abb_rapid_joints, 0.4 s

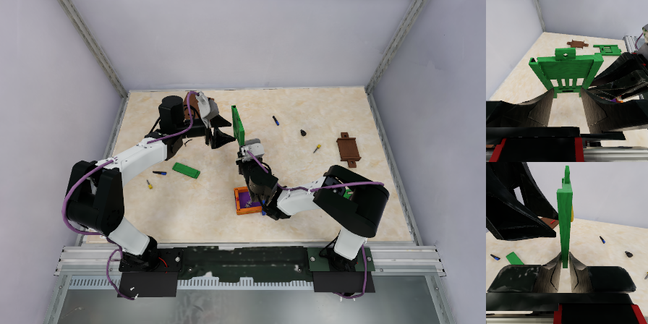R joints 58 101 37 66 42 -1, 329 2 159, 96 27 0, 27 -96 -2, 14. L joints -19 95 60 16 55 18, 374 41 204, 25 -95 -18, -97 -25 -2, 58. Camera -108 -19 862, 48 3 -88, 0 -100 -3
T_ROB_R: MoveAbsJ [58.2,101.2,37.2,65.9,42.2,-1.2], vmax, fine, tool0;
T_ROB_R: g_MoveTo 13.9;
T_ROB_L: MoveAbsJ [-18.9,95.0,59.8,16.2,55.0,17.6], vmax, fine, tool0;
T_ROB_L: g_MoveTo 57.5;

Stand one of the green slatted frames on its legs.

T_ROB_R: MoveAbsJ [58.2,101.2,37.2,65.9,42.2,-1.3], vmax, fine, tool0;
T_ROB_R: g_MoveTo 0.0;
T_ROB_L: MoveAbsJ [-21.8,97.1,61.0,18.1,51.2,15.8], vmax, fine, tool0;
T_ROB_L: g_MoveTo 57.8;
